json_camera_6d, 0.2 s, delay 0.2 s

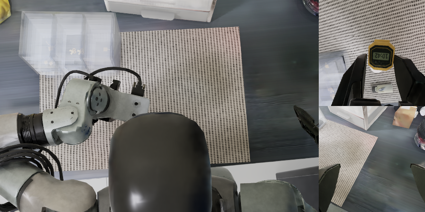R 277 -12 816, -39 -60 70, 89 -44 12, 82. L -87 2 944, 23 11 97, -23 97 -6, 31. Camera 1043, 0 -18 -98
{"right": {"position": [0.277, -0.012, 0.816], "rotation": [-0.235, -0.667, -0.707, 0.889, -0.441, 0.121], "gripper": 0.082}, "left": {"position": [-0.087, 0.002, 0.944], "rotation": [0.946, 0.204, -0.251, -0.225, 0.973, -0.060], "gripper": 0.031}}

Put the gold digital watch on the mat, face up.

{"right": {"position": [0.277, -0.012, 0.816], "rotation": [-0.236, -0.667, -0.706, 0.890, -0.440, 0.119], "gripper": 0.082}, "left": {"position": [-0.085, 0.007, 0.972], "rotation": [0.940, 0.225, -0.255, -0.246, 0.968, -0.054], "gripper": 0.020}}
